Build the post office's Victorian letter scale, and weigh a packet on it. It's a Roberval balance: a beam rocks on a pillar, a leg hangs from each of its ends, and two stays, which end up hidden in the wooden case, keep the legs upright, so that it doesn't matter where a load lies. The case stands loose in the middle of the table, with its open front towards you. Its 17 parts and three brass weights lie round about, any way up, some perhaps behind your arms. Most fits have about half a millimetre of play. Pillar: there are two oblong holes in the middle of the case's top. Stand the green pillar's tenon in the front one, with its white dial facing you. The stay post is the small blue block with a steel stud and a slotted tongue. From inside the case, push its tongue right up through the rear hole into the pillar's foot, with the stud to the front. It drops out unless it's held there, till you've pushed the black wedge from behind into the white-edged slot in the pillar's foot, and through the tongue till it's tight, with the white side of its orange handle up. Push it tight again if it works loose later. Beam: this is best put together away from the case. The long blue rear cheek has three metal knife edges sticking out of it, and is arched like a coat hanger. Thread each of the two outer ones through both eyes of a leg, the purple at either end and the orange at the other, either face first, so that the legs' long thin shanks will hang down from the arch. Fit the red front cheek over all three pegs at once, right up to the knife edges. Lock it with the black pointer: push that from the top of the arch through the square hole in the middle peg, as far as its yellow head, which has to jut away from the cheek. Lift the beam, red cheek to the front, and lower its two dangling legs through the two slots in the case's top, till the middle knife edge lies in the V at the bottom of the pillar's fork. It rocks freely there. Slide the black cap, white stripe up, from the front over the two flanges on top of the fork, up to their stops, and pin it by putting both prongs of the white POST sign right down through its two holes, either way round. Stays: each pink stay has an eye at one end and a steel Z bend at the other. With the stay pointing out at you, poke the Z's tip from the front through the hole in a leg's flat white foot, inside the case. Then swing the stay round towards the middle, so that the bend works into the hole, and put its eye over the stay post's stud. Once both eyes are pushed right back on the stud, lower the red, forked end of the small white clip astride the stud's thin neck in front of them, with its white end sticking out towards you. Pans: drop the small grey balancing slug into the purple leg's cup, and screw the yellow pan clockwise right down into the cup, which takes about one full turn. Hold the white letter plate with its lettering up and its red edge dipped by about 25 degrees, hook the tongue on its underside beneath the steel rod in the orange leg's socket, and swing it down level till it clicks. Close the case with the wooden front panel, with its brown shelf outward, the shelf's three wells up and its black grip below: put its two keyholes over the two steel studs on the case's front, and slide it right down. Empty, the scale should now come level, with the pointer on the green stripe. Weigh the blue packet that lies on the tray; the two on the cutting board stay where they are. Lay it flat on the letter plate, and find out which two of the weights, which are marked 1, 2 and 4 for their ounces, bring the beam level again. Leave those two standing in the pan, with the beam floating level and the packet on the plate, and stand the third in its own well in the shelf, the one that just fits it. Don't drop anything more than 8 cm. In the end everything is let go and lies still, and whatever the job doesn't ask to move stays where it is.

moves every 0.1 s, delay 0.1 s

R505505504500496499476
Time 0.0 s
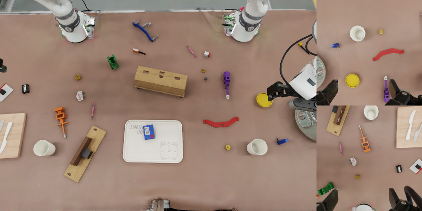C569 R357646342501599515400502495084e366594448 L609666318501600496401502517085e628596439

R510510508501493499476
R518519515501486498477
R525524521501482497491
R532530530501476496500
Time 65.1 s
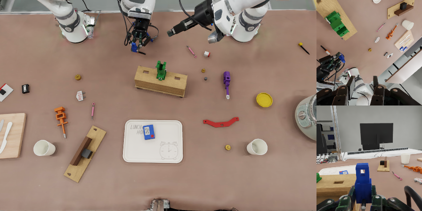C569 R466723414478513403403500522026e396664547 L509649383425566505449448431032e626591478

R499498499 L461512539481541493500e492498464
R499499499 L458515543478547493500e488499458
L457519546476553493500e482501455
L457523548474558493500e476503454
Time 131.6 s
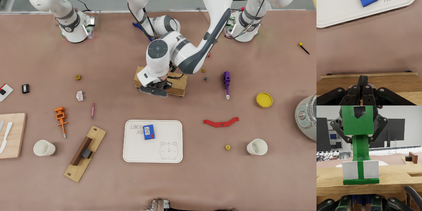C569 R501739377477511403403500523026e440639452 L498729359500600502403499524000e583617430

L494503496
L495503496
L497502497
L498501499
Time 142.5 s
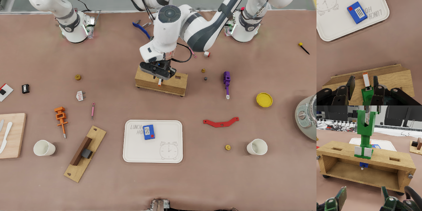C569 R501734413494543410401486500060e426617459 L499703364488598487408494539032e597603442

R474493536519493509500 L518470527490514507500
R477495533517494508500 L514474523491513507500
R477493536518493508500 L514470525490514507500
R477492538519493508500 L515466527489515508500
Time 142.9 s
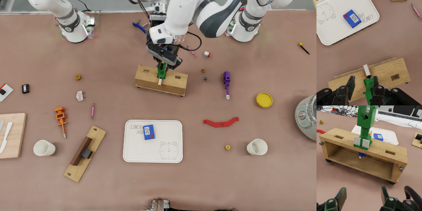C569 R497732421497556417403480490060e417608460 L503695371479596480414491550032e609596451

R479493534517493507500 L513469523490513507500
R478491535518493506500 L515466525489514507500
R478492538519492507500 L516464526488515507500
R480493534517493506500 L513469522489513507500
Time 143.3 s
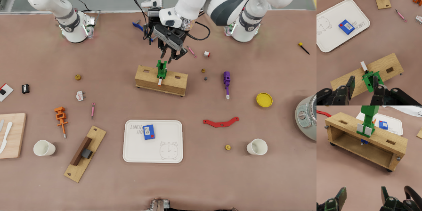C569 R493731430499568427405477479060e409603462 L507686378468591474422491561032e620592459

R479491537518492506500 L514466524488513507500
R478492540519491507500 L515464525488514508500
R482493533516493505500 L512471519490512506500
R482492535517492505500 L513469520490512506500
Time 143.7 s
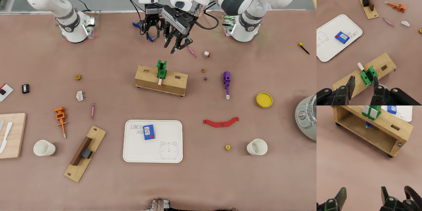C569 R489731440500580440409475468060e402598464 L510677384458585469431492572032e632591466

R481493540519491506500 L513468520489512507500
R479495546522490507500 L512466520489513507500
R479494548523489506500 L513466521489513507500
R480494547523489506500 L512468519490511507500
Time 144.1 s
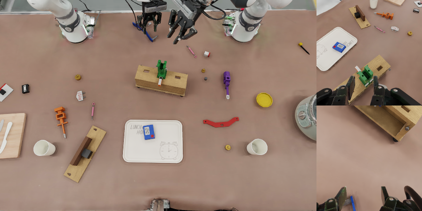C569 R484732453497591459415476454060e395595467 L513668391448578466441496581032e644592473

R481493543521489505500 L511471516492510506500
R486493531515492503500 L508478511494507504500
R489494527513493501500 L506482506495506503500
R491495525512494501500 L503485503496505503500
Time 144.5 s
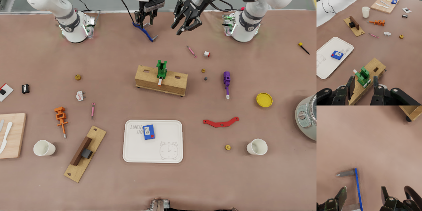C569 R480732463494596474420480443060e391594470 L516663396442573465447498585032e652594476

R493495524512495501500 L502487501496504502500
R495494519509496500500 L501489500497503502500
R497493517508497499500 L500490499498502501500
R497493517507497499500 L500491498
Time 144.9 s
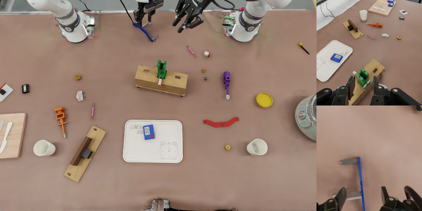C569 R477733467492598482424483438060e390594471 L517661397440572465449499586032e654595476

R497492517507497499500 L500491498
R497492517507497499500 L500491497
R498492514505498498500 L500491497
R497492514505498498500 L500491497
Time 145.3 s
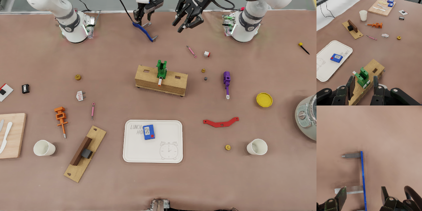C569 R476733470491599487425485435060e390594471 L517661397440572465449499586032e655595476

R497492516506498499500 L500491497
R498492515505498498500 L500491497
R499491512504499498500 L499492498
R500491511503499498500 L499494498
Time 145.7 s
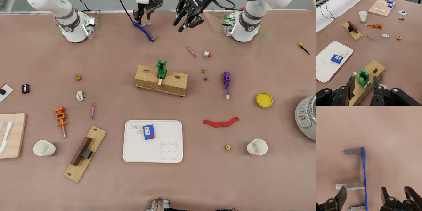C569 R476733472490599490426486434060e390593471 L517660397439571465450500587032e655595477

R500491510503499498500 L498496499
R500491510502499498500 L498498499
R500491509502499497500 L498498499
R500491509502500497500 L498498499
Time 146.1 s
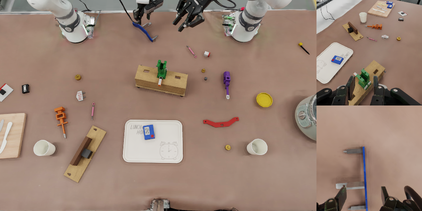C569 R475733472490599490427486433060e389593471 L517659397439571465450501587032e656595477

R500491509502500497500 L498498499
R500491509502500497500 L498498499
R501491509502500497500 L498498499
R501491509502500497500 L498498499
R500491508 L498499499
R500493507
R500494506
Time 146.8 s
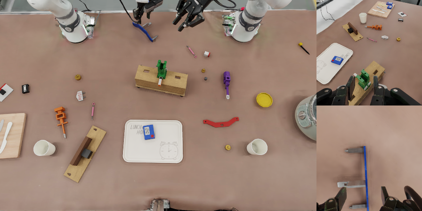C569 R476732473491599491427487433060e388593472 L517659397438570465450500587032e656595477

R500495506
R500495506
R500495506
R500495506
R500495504
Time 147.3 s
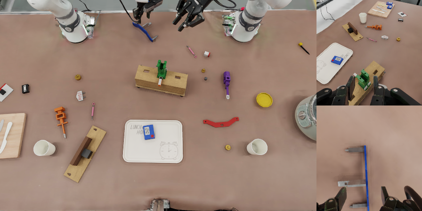C569 R476732473491599491426488433060e388593472 L517659397438571465450500587032e656595477

R500496503
R500498501
hold
hold
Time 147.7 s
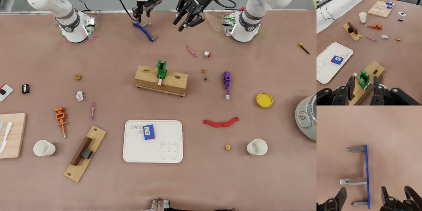C569 R475731474493599492427489433060e386593473 L517659397439571465450500587032e656595477

hold
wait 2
R502507497501500500471
R503514493501499500471
R504523488502499499471
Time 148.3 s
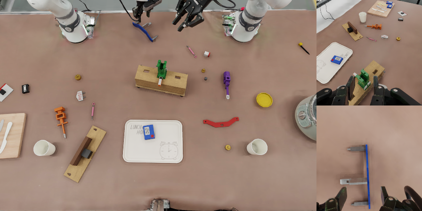C569 R476731474493599492427490433052e386593473 L517659397439571465450500587032e655595477

R506531483502499499486
R506536482
R506538484
R506538489
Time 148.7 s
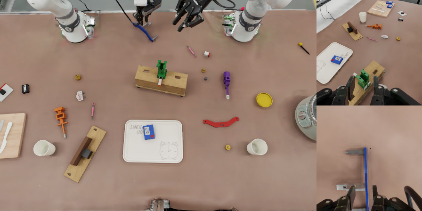C569 R476737471496600493427492432030e390594470 L517659397439571465450500587032e655595477

R506536493
R505531495
R505527496
R506520496
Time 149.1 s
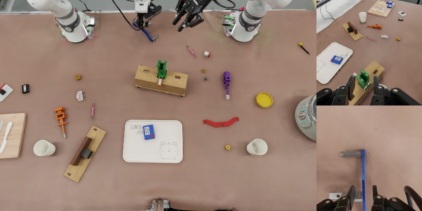C569 R475744469495600494428492431030e395595467 L517659397439571465450500587032e655595477

R506514497
R507511497
R507509497
R507509497
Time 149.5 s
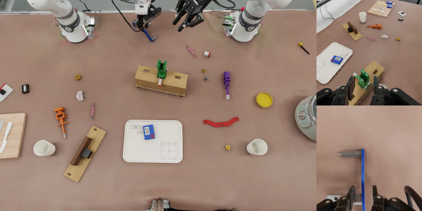C569 R475746469495600494428492431030e397596465 L517659397439571465450500587032e655595477

R507509497
R507509497
R507509497
R506509497
R505507498
R503505499
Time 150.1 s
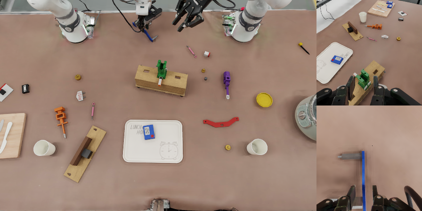C569 R476747469495600493427492432030e399597464 L517659397439571465450500587032e655595477

R502502499
hold
R500498499
R499497499
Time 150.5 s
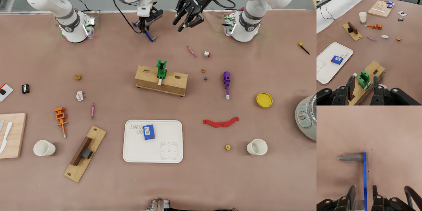C569 R477749469494600494427492432030e401598463 L517659397439571465450500587032e655595477

R499497499
R499497499
R499497499
R499497499
R499497499
R498497499
R498500499500500499500
R498502499
R497504499
R496506500501500499500
R495506500
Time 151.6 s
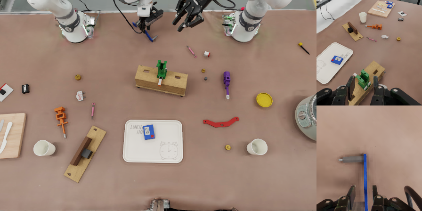C569 R478749468495600494427492432030e401598463 L517659397439571465450500587032e655595477

R495506500
R496505500
R496504501
R496503501
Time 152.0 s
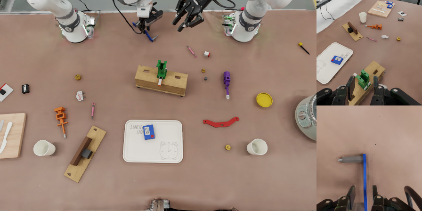C569 R477749468495600495427493432030e401598462 L517659397439571465450500587032e655595477

R496503501
R496503501
R496503501
R496503501
R497503501
R498502500
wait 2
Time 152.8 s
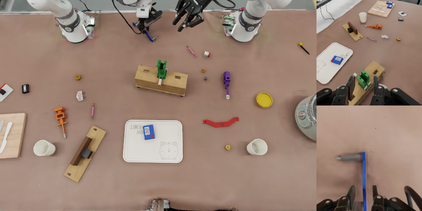C569 R477750469495600495427493432030e401598462 L517659397439571465450500587032e655595477

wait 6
R500500500500499500470
R500500500500499500470
R500500500500500500471
R500500500500500500485
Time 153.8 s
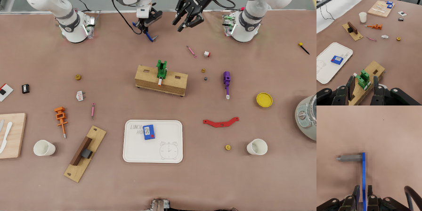C569 R477750468495600495427493432010e401598462 L517659397439571465450500587032e655595477

R500500500500500500494
R500500500500500500494
R500500500500500500494
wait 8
R500495500 L502491501
R500489500 L503483502
R500483500 L504472502
R500476499 L505463503
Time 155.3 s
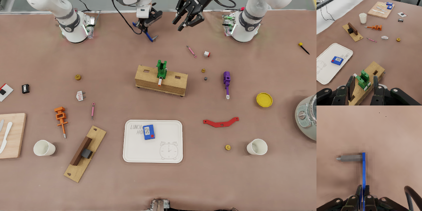C569 R477750468495600495427493432005e401598462 L517657397438570465450500587032e656595477

R502467491502500499494 L499474499
R503459483502501497494 L492488495
R505450470504502494494 L489502493
R505446460504502492494 L487510492
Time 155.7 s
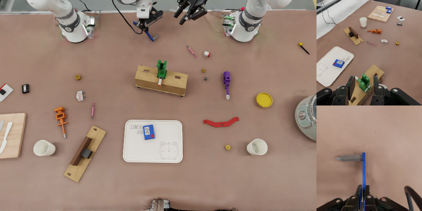C569 R479746466497600499426497433005e398597463 L517650397437569464450500587032e658596479

R504441452506503490494 L487510492
R503439448506503489494 L487507492
R503438446507504488494 L488503493
R504437447508504488494 L489501493
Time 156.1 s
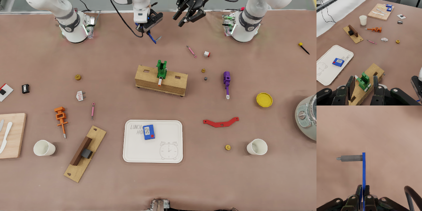C569 R483730447510599506424511436005e387593467 L517653397438570465450500587032e657596478

R506437450509503488494 L490499494
R510436452510503487494 L490499494
R514436454511503487494 L490499494
R516436455512503486494 L490500494
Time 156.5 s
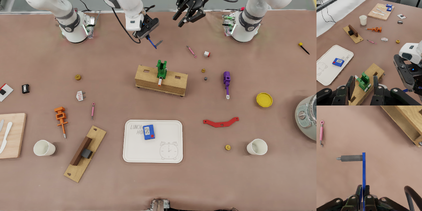C569 R483717431520597511423523440005e380591468 L517653397438570465450500587032e657595478

R517436455512502486494 L490500494
R519435455512502486494 L491500494
R520435456513502485494 L492501495
R522435456513501485494 L493501496
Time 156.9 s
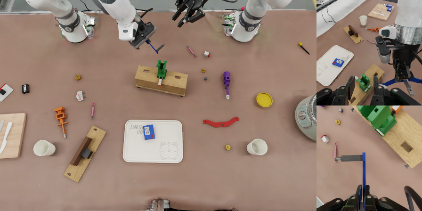C569 R486702413532593518424537446005e378591466 L516652396438570465450500587032e656595477

R524437455513501484494 L493501496
R527439454513501484494 L493500496
R528444456512501485494 L493500496
R529447458512500486494 L493500496
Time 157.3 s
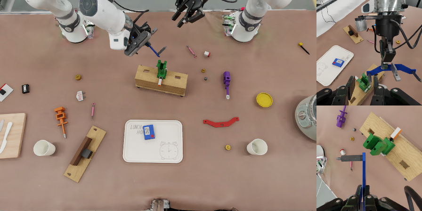C569 R488686397545586525428552454005e378592462 L516652396438570465450500587032e656595477

R528452463511499487494 L493501496
R528455468510499487494 L494501497
R526459474508499488494 L494501497
R524462480507498489494 L495501497
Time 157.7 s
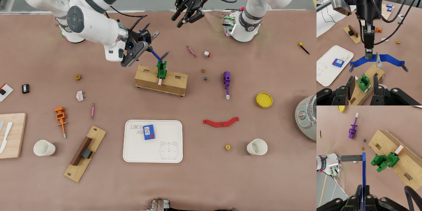C569 R491675383554579529431561461005e382593455 L515652396438570465450500587032e655595477

R521467488506498491494 L495500498
R519470493506497491494 L496500498
R517475499505497493494 L496500498
R515478504504497493494 L496500498
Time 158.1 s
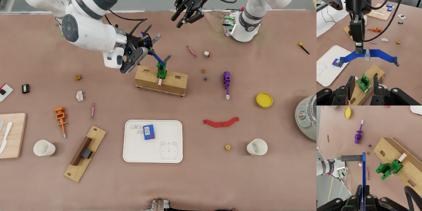C569 R493670376558576531434565464005e384595450 L515652396439571465450500587032e655595477

R515481507504497494494 L496500498
R514481509504497494494 L496500498
R513481509503497494494 L496501499
R513481508503497494494 L497501499
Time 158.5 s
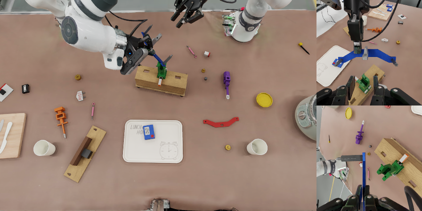C569 R493670375558575532434566464005e385595449 L515652395439571465450500587032e655595477

R513481508503497494494
R513482509503497494494
R513482509503497494494
R513482509503497494494
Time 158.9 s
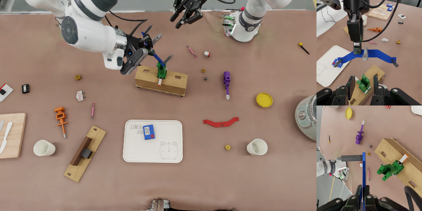C569 R493670375558575532434566464005e385595449 L514653395439571465450500587032e654594476

R513482509503497494494
R513482509503497494494
R511485507503497496494
R508490504502498497494
R505495502
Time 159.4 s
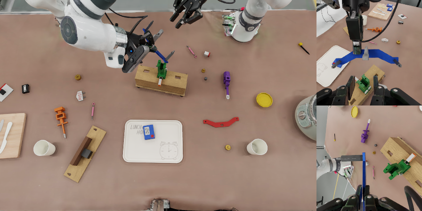C569 R496666377560572534437569464005e385595449 L514653395439571465450500587032e654594476

R503499501
R502500501
R502500501
R502499501
R502499501
hold
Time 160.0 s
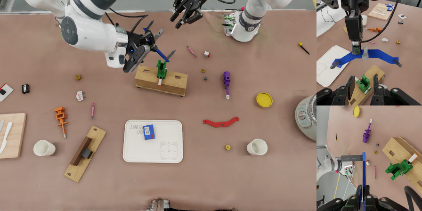C569 R496666377561571535438570464005e385595449 L514653395439571465450500587032e654594476

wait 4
L495498497
L490497493500500501500
L485496489
L480496486
